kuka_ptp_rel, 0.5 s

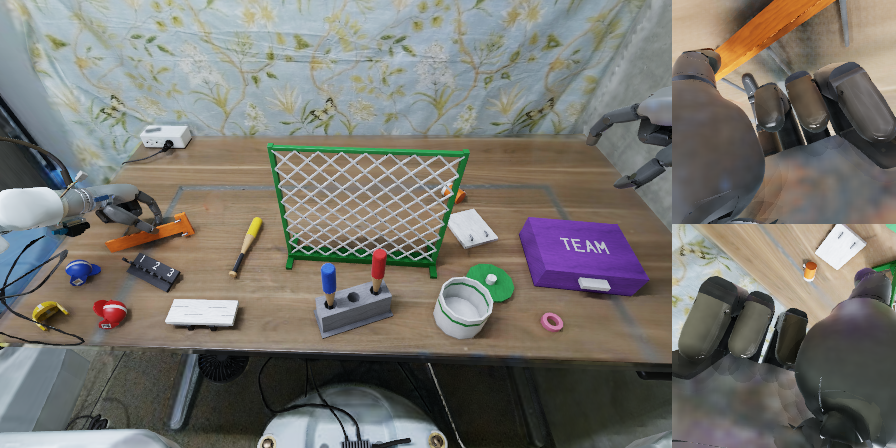R joints -103 -63 58 -116 -16 27 35, 450 -396 310, 25 3 -97, -96 -10 -25, 69, tips -62 -122 237, -63 -208 238, -22 -139 139, -2 -145 134, 13 -153 126. L joints 26 53 26 -41 19 -34 -22, 580 468 43, -9 -39 -91, 94 28 -21, 26, tips -51 153 217, -53 191 218, -21 151 135, -3 156 125, 14 163 110. Camera 24 20 630, 69 2 -73, 1 -100 -2

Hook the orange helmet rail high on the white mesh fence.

R: GRIP(69.7)
L: PTP_REL {A1 -0.36, A2 -0.92, A3 0.68, A4 1.46, A5 0.88, A6 -0.51, A7 1.22}
L: GRIP(24.9)
